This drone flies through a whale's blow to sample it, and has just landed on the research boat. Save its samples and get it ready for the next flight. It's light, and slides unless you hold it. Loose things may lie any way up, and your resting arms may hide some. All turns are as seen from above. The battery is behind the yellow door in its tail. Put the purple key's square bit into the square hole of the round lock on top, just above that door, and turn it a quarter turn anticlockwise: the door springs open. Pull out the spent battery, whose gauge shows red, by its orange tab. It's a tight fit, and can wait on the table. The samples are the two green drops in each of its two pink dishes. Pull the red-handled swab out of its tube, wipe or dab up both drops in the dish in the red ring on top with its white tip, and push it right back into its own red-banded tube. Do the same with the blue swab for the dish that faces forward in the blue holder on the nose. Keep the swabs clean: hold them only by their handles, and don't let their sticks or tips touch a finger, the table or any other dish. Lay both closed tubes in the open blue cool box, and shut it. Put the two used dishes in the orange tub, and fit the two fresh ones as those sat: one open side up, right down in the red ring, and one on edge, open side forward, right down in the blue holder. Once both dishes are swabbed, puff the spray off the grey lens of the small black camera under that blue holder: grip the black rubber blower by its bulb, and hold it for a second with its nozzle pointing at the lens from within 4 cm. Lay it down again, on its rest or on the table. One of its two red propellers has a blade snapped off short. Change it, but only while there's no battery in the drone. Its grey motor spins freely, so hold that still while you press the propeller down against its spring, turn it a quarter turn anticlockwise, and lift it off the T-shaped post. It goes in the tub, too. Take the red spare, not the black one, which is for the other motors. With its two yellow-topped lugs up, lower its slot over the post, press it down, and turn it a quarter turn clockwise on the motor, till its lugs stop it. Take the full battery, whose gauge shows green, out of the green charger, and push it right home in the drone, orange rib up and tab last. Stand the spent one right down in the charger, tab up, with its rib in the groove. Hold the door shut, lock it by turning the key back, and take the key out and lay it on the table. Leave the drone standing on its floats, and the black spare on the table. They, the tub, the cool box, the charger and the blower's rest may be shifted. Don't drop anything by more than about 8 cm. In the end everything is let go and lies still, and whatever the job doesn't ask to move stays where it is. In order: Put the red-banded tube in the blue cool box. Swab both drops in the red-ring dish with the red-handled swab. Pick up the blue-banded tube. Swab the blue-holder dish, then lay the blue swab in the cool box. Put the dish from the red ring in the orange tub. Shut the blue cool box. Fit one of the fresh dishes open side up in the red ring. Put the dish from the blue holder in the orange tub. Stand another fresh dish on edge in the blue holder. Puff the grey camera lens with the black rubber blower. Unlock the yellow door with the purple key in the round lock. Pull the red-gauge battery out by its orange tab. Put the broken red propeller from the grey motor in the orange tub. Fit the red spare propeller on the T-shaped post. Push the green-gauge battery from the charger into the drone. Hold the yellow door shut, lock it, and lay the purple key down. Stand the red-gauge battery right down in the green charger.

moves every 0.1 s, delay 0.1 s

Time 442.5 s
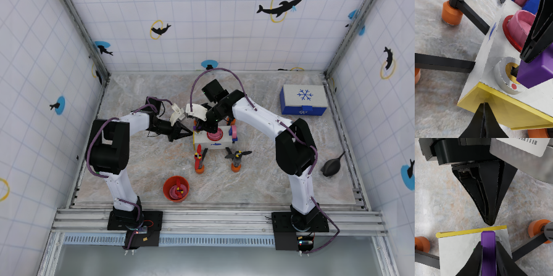C560 R491704377443582507513500599010 L484716378586551504529458414000

R494501508503521500490
R495501507503522500490
R495501507503523500490
R496501507503524500490
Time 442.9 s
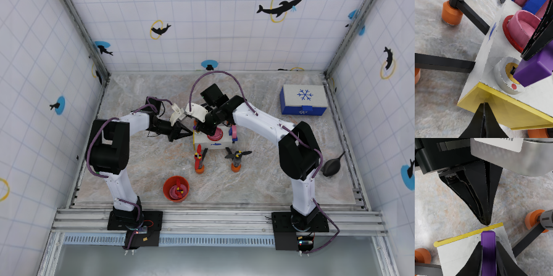C560 R491704377445582518531499595010 L484716378586551504529458414000

R497501507502525500490
R497501507502526500490
R498502506501526500490
R499503505501526500490
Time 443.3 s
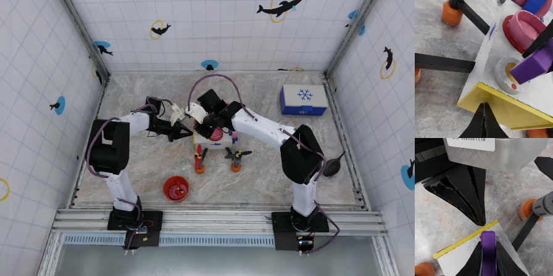C560 R491704377452582530551498586010 L484716378586551504529458414000

R500504504500526500490
R501505503500526499490
R502506503500526499490
R502506502500526499490
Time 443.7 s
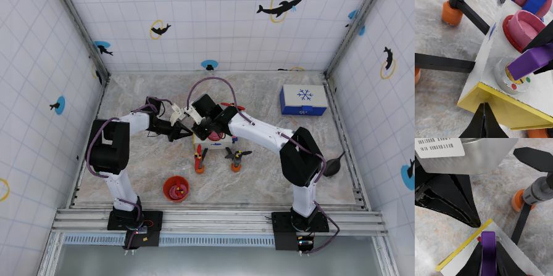C560 R491704377460582541569497573010 L484716378586551504529458414000

R502506502500526499490
R501506501500526499490 L499502500
R501506501499525499490 L498501501
R500506501499524499490 L497501501
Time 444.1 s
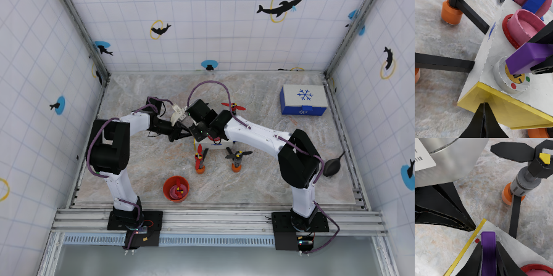C560 R491704377471582550584497555010 L485716378586551504529458414000

R500506500499523499490 L498501501
R500506500499522500490 L498501501
R500506499499522500490 L498501501
R500506499498521500490 L498501501
